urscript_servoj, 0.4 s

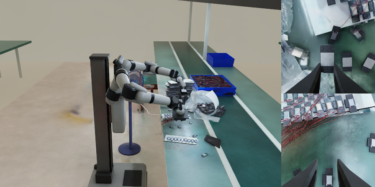R joints -68 71 -70 -105 35 7 -60, 457 -162 45, -1 61 -79, 100 1 0, 29. L joints -62 49 -53 -109 11 40 -73, 512 85 63, -1 -35 -94, -100 6 -1, 20. Torso joints 440. Base. Camera 248 -1806 834, -3 94 -34, 100 3 0
servoj([-1.1831, 1.2309, -1.2203, -1.8358, 0.6149, 0.1163, -1.0474]) # right
rq_move(173) # right
servoj([-1.0889, 0.8479, -0.9166, -1.9023, 0.1847, 0.7019, -1.2680]) # left
rq_move(200) # left
set_torso([0.440])
set_base([0.000, 0.000, 0.0000])

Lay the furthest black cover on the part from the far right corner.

servoj([-1.0900, 1.2721, -1.1867, -1.7907, 0.7392, -0.0616, -1.0435]) # right
rq_move(160) # right
servoj([-1.1121, 0.7199, -0.9443, -1.9403, 0.1993, 0.8608, -1.2210]) # left
rq_move(220) # left
set_base([0.000, 0.000, 0.0008])
